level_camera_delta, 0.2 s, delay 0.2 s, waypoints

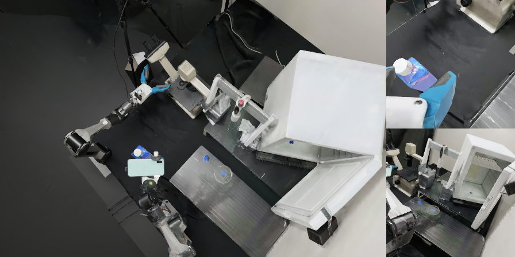R -205 1323 129, -4 73 68, 100 7 -3, 90. Camera 1409, 0 98 21, 100 0 0

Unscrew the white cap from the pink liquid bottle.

R475503495498491494499
